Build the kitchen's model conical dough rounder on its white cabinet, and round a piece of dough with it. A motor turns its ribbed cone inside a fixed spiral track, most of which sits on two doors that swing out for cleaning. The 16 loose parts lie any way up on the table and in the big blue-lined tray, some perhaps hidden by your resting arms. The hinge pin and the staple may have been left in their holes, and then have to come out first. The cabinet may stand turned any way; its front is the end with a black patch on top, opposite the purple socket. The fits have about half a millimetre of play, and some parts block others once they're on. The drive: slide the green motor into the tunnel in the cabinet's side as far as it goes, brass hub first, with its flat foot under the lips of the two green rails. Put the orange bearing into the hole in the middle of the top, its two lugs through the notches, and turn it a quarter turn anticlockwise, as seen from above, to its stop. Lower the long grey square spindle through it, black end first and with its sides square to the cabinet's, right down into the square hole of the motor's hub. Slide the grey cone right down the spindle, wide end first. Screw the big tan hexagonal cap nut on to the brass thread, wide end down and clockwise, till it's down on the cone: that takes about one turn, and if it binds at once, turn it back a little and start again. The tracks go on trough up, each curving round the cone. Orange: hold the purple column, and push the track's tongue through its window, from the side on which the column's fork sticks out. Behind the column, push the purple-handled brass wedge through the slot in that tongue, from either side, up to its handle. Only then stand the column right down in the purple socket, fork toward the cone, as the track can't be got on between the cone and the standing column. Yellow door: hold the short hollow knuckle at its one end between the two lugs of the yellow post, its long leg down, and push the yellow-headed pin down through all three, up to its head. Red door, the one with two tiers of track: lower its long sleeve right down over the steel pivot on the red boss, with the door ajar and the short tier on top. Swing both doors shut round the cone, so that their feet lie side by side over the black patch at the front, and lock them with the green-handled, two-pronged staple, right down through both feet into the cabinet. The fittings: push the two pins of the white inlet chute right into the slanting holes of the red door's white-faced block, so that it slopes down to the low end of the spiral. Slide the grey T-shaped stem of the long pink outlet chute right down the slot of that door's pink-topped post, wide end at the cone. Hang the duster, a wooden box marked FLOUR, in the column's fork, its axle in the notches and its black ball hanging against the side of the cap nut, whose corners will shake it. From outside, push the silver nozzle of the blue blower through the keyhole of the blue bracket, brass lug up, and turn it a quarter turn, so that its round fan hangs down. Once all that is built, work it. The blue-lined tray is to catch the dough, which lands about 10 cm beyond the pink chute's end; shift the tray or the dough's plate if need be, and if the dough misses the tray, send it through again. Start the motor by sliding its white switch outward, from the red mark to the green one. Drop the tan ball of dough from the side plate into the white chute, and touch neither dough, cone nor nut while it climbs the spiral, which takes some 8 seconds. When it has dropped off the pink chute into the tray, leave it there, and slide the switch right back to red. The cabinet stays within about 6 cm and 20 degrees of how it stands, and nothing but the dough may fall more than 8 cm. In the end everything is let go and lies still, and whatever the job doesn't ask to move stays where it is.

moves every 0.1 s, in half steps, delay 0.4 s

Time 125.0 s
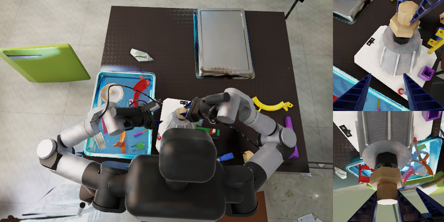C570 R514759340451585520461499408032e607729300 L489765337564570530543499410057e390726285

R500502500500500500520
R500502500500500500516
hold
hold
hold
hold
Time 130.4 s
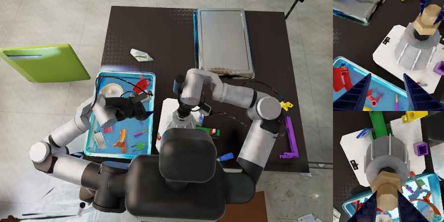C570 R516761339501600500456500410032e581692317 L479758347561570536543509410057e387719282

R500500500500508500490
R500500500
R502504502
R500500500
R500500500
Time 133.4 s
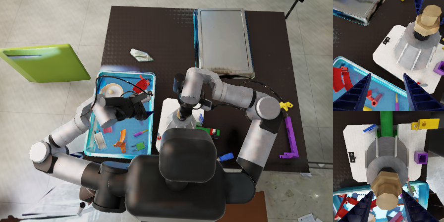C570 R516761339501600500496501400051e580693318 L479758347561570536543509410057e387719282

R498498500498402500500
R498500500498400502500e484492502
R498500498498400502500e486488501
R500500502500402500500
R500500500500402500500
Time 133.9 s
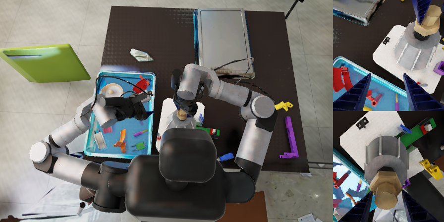C570 R516761339501600500581499441051e577696319 L479758347561570536543509410057e387719282

R498498498498400500500
R498500498498400500500
R498502498498400500500e494482499
R500500498498400500500e498478496
R502498502500402500500
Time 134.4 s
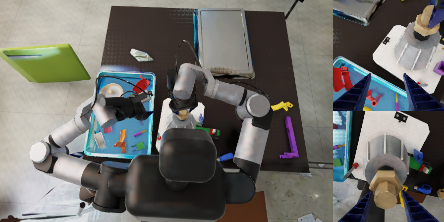C570 R516761339501600500597499524051e573695320 L479758347561570536543509410057e387719282

R500500500500400500500
R500500498500400502500
R500500498498400502500e514488495
R500500498498400500500e514484495
R502500500500446500460
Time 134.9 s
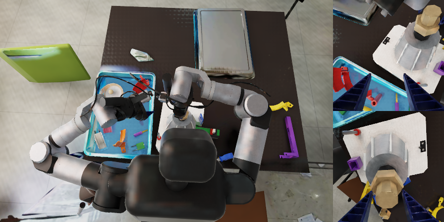C570 R516761339501600500524500597051e571693320 L479758347561570536543509410057e387719282

R502500500500490500460
R500500500500500500463
R500502498500500500468
R500502500500500500468
R500502500500500500468
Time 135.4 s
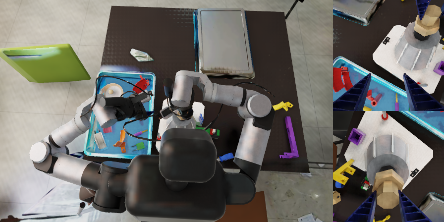C570 R516761339501600500453501588034e573692319 L479758347561570536543509410057e387719282

R500500498
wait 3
R500502500500544500490
R500502500500588500490
R500500500500598500490
R500500500500600500490
R500500500500600500490
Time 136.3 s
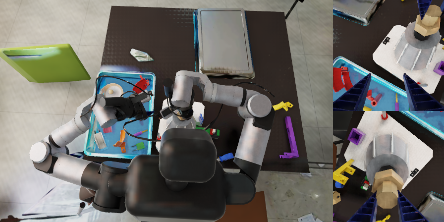C570 R516761339501600500461501592032e573692319 L479758347561570536543509410057e387719282

R500502502502600500490e497480494
R500502502502600500490e499480494
R502500504500600498490
R502500502500600500490
R502502502502600500490
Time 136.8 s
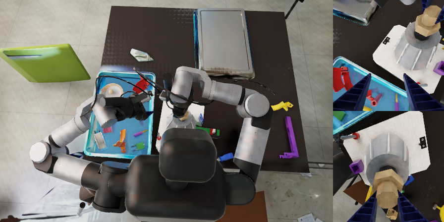C570 R516761339500600499552500585032e572690319 L479758347561570536543509410057e387719282

R502504502500598500490
R502504502500598500490
R502504502502600500490
R502502500502600498490e520506498
R504500500500598498490e520510498
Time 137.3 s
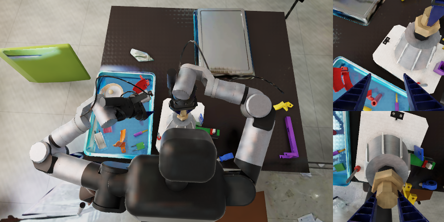C570 R516762339500600500600500504032e573686318 L479758347561570536543509410057e387719282

R502500498500598502490
R502504500502600500490
R502506500500598500490
R502504500500598500490e512502497
R504504498500598498490e510504499
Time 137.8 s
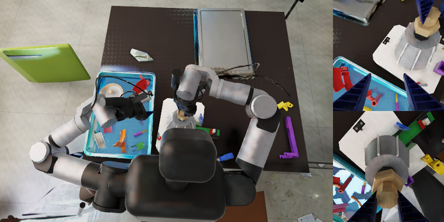C570 R516762339501600500566499425032e577686317 L479758347561570536543509410057e387719282

R502504496500598500490
R502502498502598500490
R504502498502598498490
R504500500500598498490e494502503
R500500500500552500490e499512506
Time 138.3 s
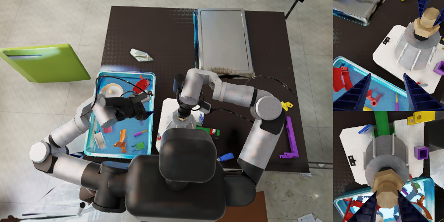C570 R516762339500600500465500406032e580684315 L479758347561570536543509410057e387719282

R498504498500508502490
R500504498
hold
R500500500
hold
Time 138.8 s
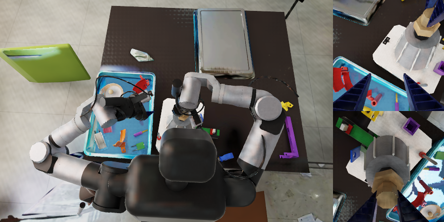C570 R516763339501600500412501453032e579682315 L479758347561570536543509410057e387719282

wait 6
R500500500500500500520
R500500500500500500520
R500500500500500500517
hold
hold
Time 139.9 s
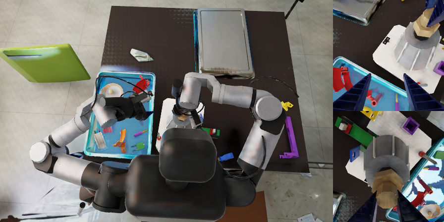C570 R516763339501600500412501453033e580682315 L479758347561570536543509410057e387719282

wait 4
R500500500500454500500
R500500500498408500500
R502500502498402500500
R500498502500404500500
R500498502500402502500e503536512
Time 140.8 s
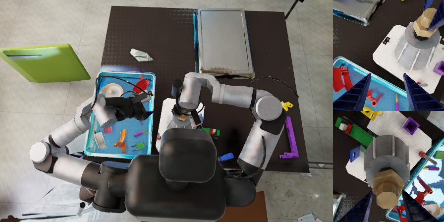C570 R516763339501600500412501453051e580682315 L479758347561570536543509410057e387719282

R500500502498402502500e499540512
R498502500498402500500
R496500500500402500500
R498498500498402500500
R500498502498402500500
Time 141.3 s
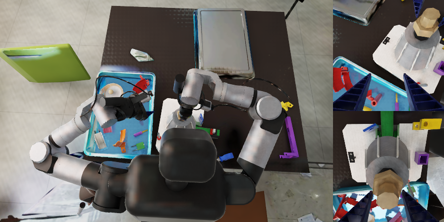C570 R516763339501600500497500400051e581689317 L479758347561570536543509410057e387719282

R498500502498402502500
R498500502500402502500
R500500502500402500500
R500500500500402500500
R500500500498402500500
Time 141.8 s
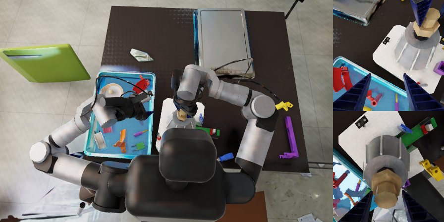C570 R516763339501600499581499442051e577694319 L479758347561570536543509410057e387719282

R500500502498400500500e486490501
R498500502500400500500e490484499
R500498502502402500500
R500498500500402500500
R500498500500400500500
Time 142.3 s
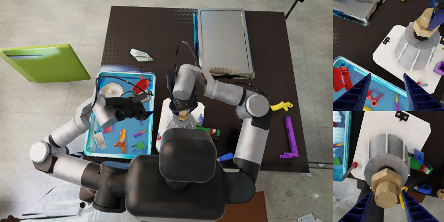C570 R516763339501600499594500535051e573696320 L479758347561570536543509410057e387719282

R500500500500444500460
R500500498500490500460e502488498
R500500500500500500463e502488498
R502500502500500500468
R500500502500500500468
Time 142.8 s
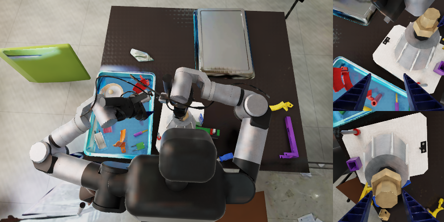C570 R516763339501600499531500595044e571695320 L479758347561570536543509410057e387719282

R500500502500502500468
hold
hold
hold
hold
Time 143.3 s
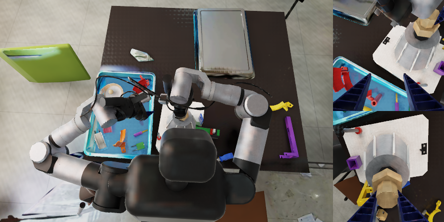C570 R516763339501600499529501596032e572693320 L479758347561570536543509410057e387719282

R500500500502544500490
R500500500502590500490
R502500500500600500490
R500500500500500500490
R500500500500500500490
R500500498500532500490
R500500500500510500490
hold
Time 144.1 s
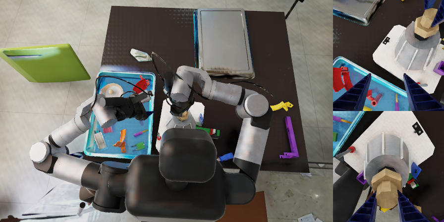C570 R516763339501600499569500572033e572693320 L479758347561570536543509410057e387719282

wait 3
R500500500500500500520
R500500500500500500520
R500500500500500500516
hold
hold
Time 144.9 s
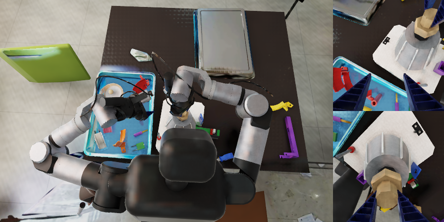C570 R516763339501600500574500567034e572693320 L479758347561570536543509410057e387719282

hold
hold
R500486500 L494510497494496503479
R500474500 L485518495490490505479
R498458502 L478524498490486505489
R500448504e497456488 L476528498492484503500
